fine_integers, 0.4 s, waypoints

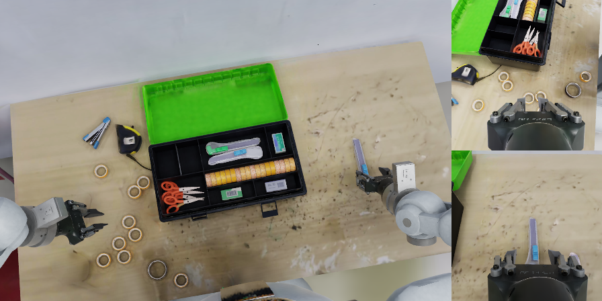R 321 -389 71, 52 -3 -85, -5 -100 0, 57. L 307 273 177, 10 -44 -89, -98 -20 0, 23. Camera 95 28 1340, 26 -5 -96, -19 -98 0
32065,-38910,7139,30105,-827,8495,5714,30717,27264,17730,21692,-17689,5253,2345

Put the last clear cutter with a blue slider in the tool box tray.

32016,-39344,6505,30064,-828,8628,5716,30708,27256,17732,21691,-17671,5251,2246
